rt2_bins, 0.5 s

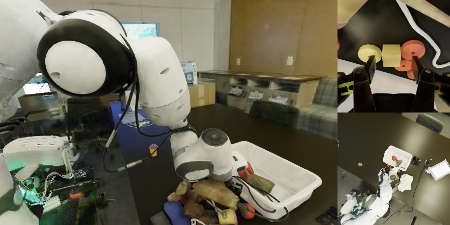R 670 -24 30, 33 24 -91, -56 83 1, 56. Camera 290 -446 557, 35 88 -31, 92 -38 -6

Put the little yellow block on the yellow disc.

0 128 128 128 127 127 129 220
